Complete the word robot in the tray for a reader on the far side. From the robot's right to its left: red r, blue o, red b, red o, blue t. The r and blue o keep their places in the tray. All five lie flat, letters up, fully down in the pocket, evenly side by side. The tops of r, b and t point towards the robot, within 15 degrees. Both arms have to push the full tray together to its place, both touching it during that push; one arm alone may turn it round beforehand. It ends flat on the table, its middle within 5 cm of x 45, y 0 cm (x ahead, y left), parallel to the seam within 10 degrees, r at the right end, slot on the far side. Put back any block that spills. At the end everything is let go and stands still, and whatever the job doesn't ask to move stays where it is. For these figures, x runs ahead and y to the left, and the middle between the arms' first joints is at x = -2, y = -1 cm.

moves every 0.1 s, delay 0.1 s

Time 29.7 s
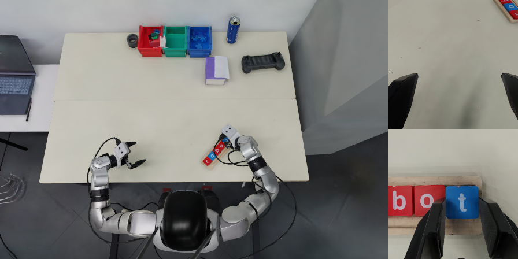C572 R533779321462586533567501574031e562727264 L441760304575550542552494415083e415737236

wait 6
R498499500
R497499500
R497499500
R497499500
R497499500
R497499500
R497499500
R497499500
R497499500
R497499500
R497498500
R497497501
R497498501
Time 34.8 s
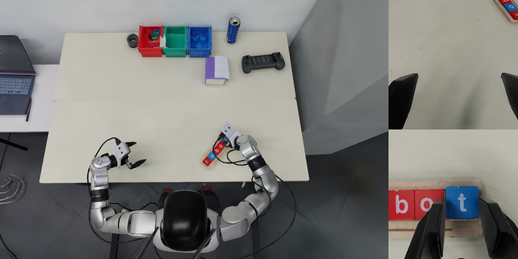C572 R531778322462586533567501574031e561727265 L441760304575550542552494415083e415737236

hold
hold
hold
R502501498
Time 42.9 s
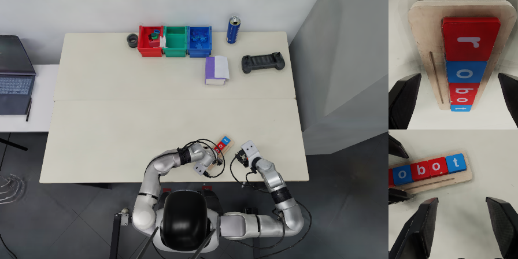C572 R545762305460572557582500558048e575717236 L519783304522594525426499567076e467719282

L499502499
hold
hold
hold
L500500499500500499481
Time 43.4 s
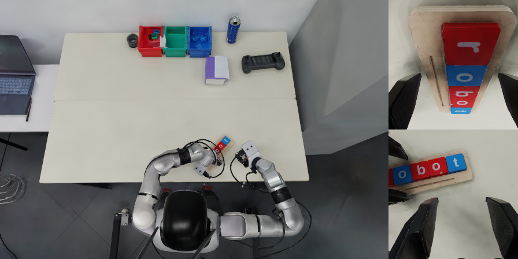C572 R545762305460572557582500558048e575717236 L518784304522594525426499567076e467719282

L500500500500500500481
L501499501501500500491
L501499500500500500495
L501499500500500500495
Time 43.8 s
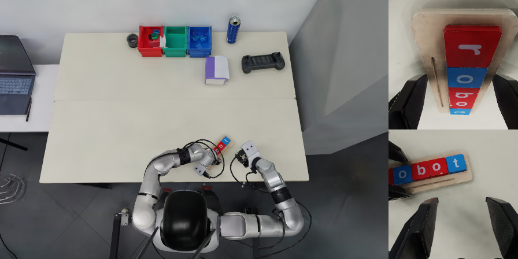C572 R545762305460572557582500558048e575717236 L518784304522594525426500568062e467719282

L501499500500500500495
L499499504500495500505
L497498508499491500500
L494498512498482501500
L493498513497476500500
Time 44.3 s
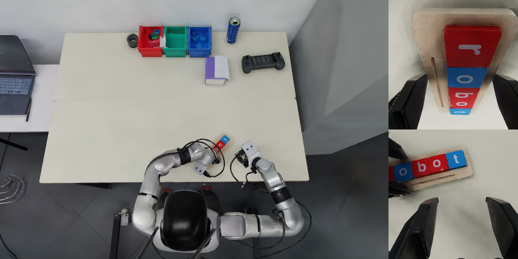C572 R545762305460572557582500558048e575717236 L518784305519594526422498563062e468720282

L491499512496471500500
L490499513495469500500
L490498510495468500500
L489498508495467500500
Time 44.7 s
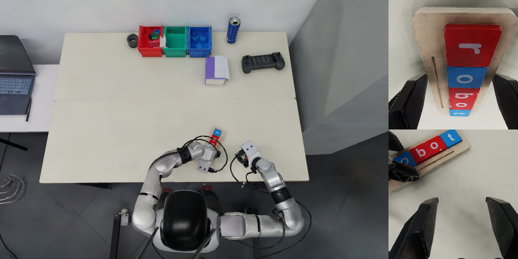C572 R545762305460572557582500558048e575717236 L515783310509596528406498535062e469722281

L489499504494467499500
L490500501494467498500
L490500500493467498500
L490500499493467498500
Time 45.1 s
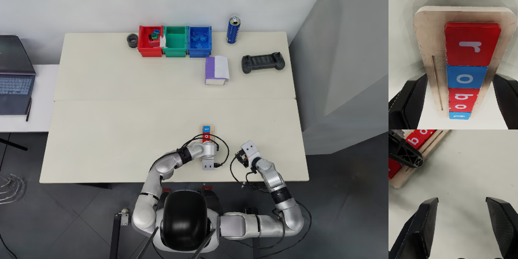C572 R545762305460572557582500558048e575717236 L510783312497597523400499491062e469724280

L490500499493468497500
L490500499493468497500
L490500498493468496500
L490500498493468495500
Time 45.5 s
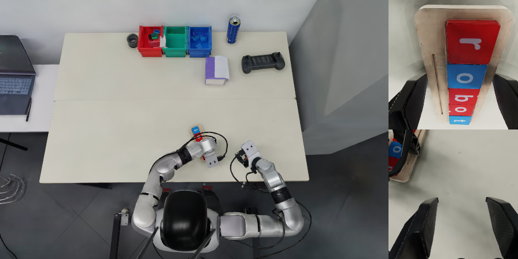C572 R545762305460572557582500558048e575717236 L507783313492599515409499458062e469726280

L490501498493468494500
L490500498493469494500
L490500498492469492500
L490500498492470490500
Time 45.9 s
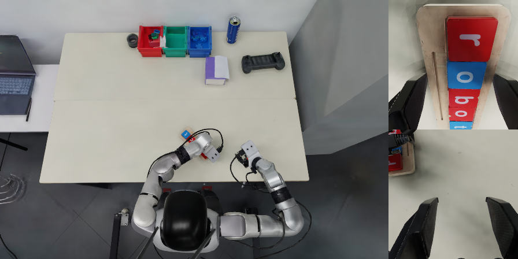C572 R545762305460572557582500558048e575717236 L503783313495600504432500427062e467728280

L492500497493471488500
L493500497494471488500e482502502
L494499497495471487500e480502501
L493500496496472488500
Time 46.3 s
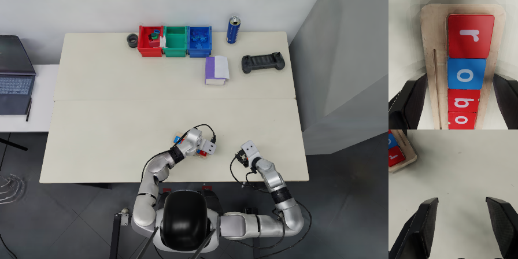C572 R545762305460572557582500558048e575717236 L499783313507600497463500407062e462730280

L495500496497475489500
L497498497498478489500
L497499498499483492500
L498499499500488494500
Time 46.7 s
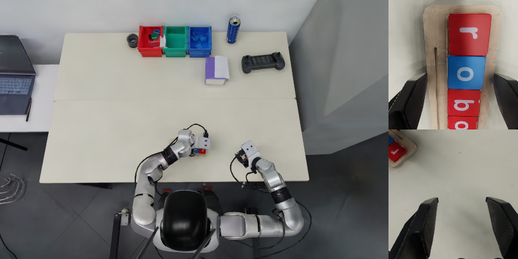C572 R545762305460572557582500558048e575717236 L496784312522598498495499400062e456732279

L500499499500493496500
L500499499500497498500
hold
hold
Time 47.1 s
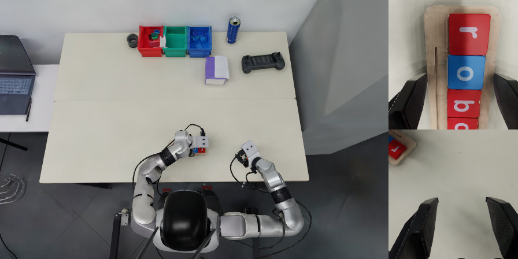C572 R545762305460572557582500558048e575717236 L495784312524597499501499400062e454733278

L502499499
hold
hold
hold
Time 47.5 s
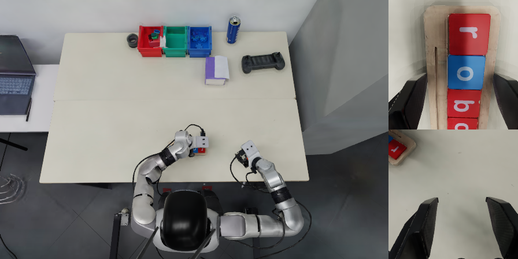C572 R545762305460572557582500558048e575717236 L495783312524597499501499400062e454733278

hold
hold
hold
L500500500500500500516
L500500500500500500516
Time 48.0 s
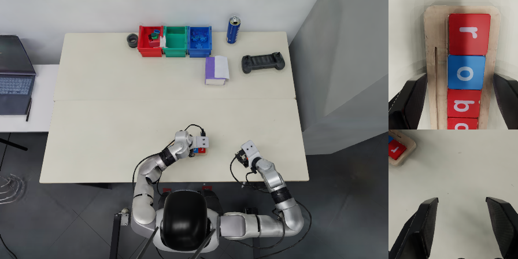C572 R545762305460572557582500558048e575717236 L496783312525597499500499400065e454733278

L500500500500500500509
hold
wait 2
L500495500
L500490500
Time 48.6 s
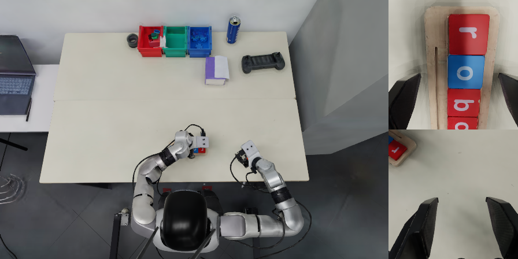C572 R545762305460572557582500558048e575717236 L496783312525597499501499400077e454733278

R493501499501500501495 L499487500501496498500
R486503498501500501494 L498487499503492495500
R474506496500500500484 L493486495505485492500
R466509494499500500487 L488485493506480489500
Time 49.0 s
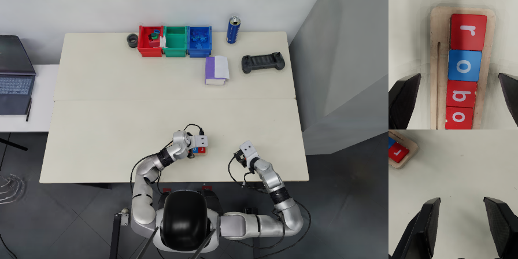C572 R541763306460570559582499558038e575719237 L494779311529596503510500400077e450735277

R460512492498500501479 L483485492508476487480
R458515490498500500485 L480486493510474487480
R456516489498499500482 L478488492511473487467
R456516488498499499488 L477488493511472486476
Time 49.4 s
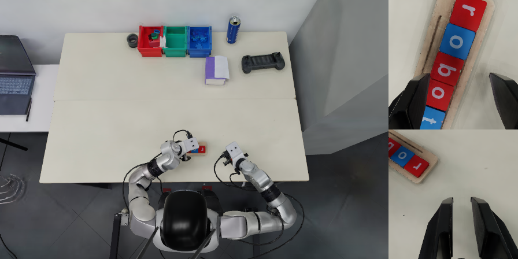C572 R528765305459569560582499557015e573726241 L489777307539590517536502407052e443742270

R457517489498499499489 L475491493512472486466
R457517489 L474492495512472487477
R461517489 L475494496511474489476
R465516489 L476496497510476491485
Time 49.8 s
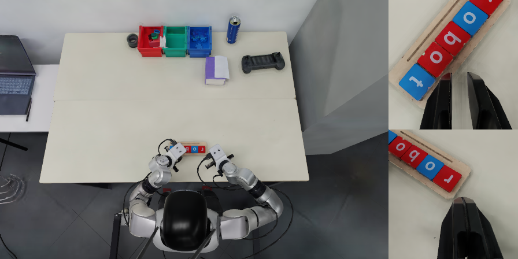C572 R512770304459569560582499557000e566737248 L481777303545580539565500424008e443754254

R474514491 L483500498509482493500
R480512493 L488502499508487495500
R488509496 L493502501505492498500
R492507497 L497501501504496499500
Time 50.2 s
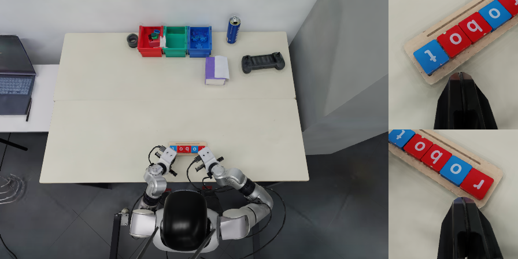C572 R504774302459570558582500557000e560743252 L475777302542572555581498441000e448759241

R495504498 Le513502491
R495501498 L502501497e511502493
R495500498 L501502498
R495499497 L501503497
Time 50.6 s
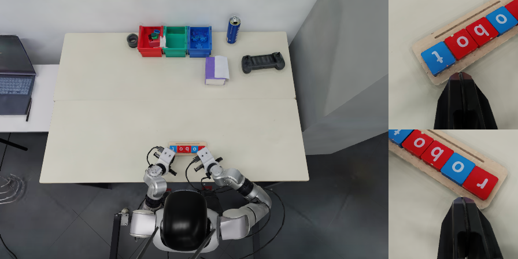C572 R503776302460571558582499557000e559743252 L474777303541570559583499444000e451760238

R495499498 L503503496
R496499498 L504502497
R496499498 L503501498
R497499499 L502500499
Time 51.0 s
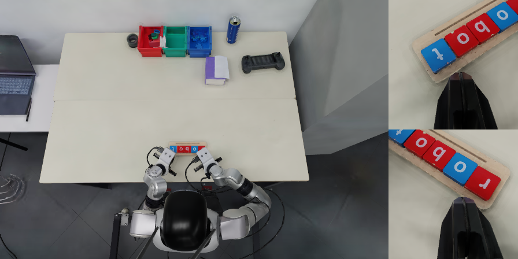C572 R502776302460571558582499558000e559744252 L474777303541570558582500443000e451760237

hold
hold
hold
hold
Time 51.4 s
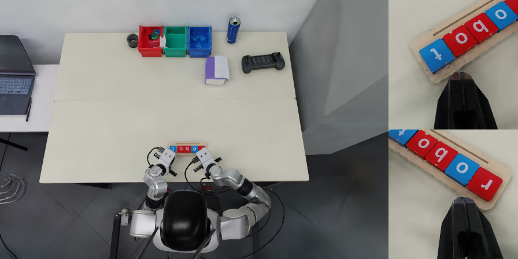C572 R502776302459571558581499558000e559744252 L474777303541570558582500443000e451760237

R502503499 L501505499
R503507498500501501500 L501509499500501500500
R503512498 L501513500
R503515500 L500514501
R503512502 L501510502
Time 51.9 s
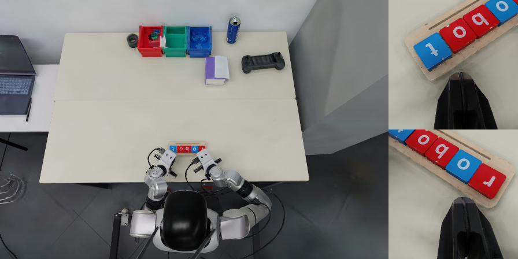C572 R502778301459570559582500558000e559744250 L474782302541571557582500442000e453760234

R502509502 L500506503
R501505504 L500502506
R501503508 L500501509
R500502512 L501499513
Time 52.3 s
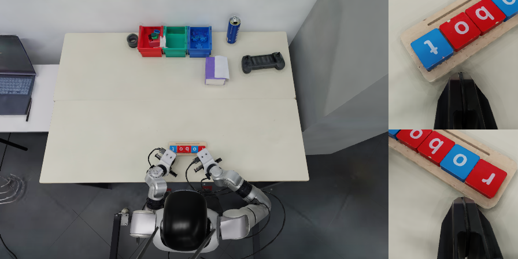C572 R503780303459570559582500558000e559745250 L474783303541571558581500442000e454760234

R500502514 L500500515
R501502519 L500500520
R502502523 L499501524
R502503526 L499501526
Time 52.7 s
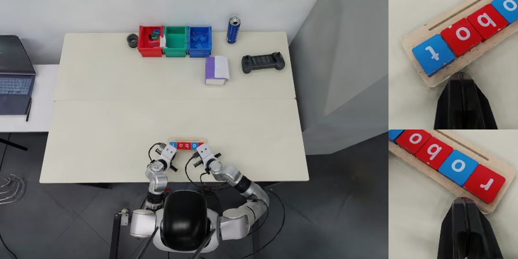C572 R502780309458569559582500558000e557744254 L475783310541570558581501442000e454760240

R502504526 L498501526
R502504526 L498501526
R503504526 L498501527
R504504527 L498500527
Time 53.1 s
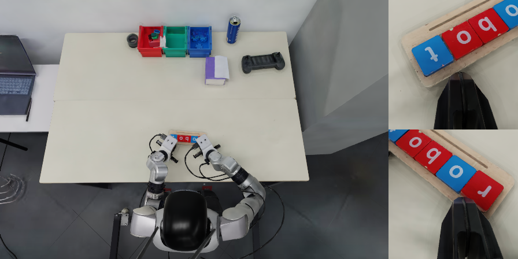C572 R501779318458569559581500558000e554742261 L475783319541571558581500442000e455758249

R504504527 L498500527
R504503527 L498500527
R504503527499500499500 L498500527
R505503528 L498499528500499499500
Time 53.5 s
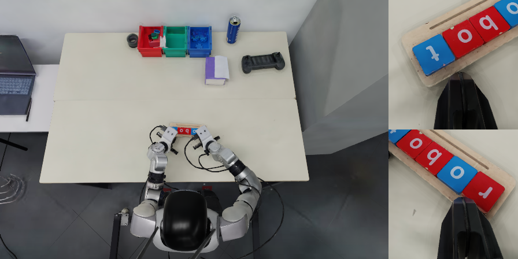C572 R501779328458569558581500558000e549739267 L475783328541571557581500441000e455755257

R505503528 L498499528
R505504526 L499498526
R505503524 L499498524
R505503519 L499498520
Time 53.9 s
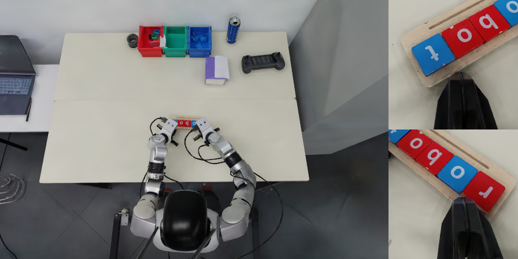C572 R501779338457569558581501559000e544736273 L475783338541572557581500442000e456750265

R506503515 L499498517
R506503510 L499498512
R506503507 L499498508
R505503504 L499498505
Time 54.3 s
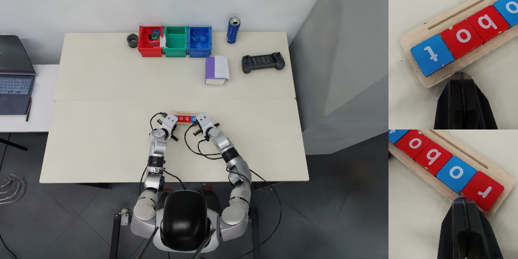C572 R501779342457569558581501559000e540734275 L475783342541571557581500441000e456747269

R505503502 L499498503
R504503500 L499498502
R504502500 L499498502
R504503500 L499498502
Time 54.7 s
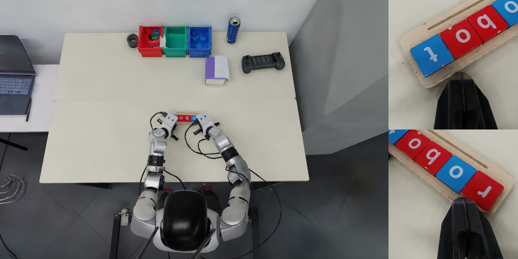C572 R501779343457569558581501559000e539733275 L475783343541571557581500441000e456746269

R504503500 L500498501
R504502500 L500498501
R504502499 L500498501
R504502499 L500498501
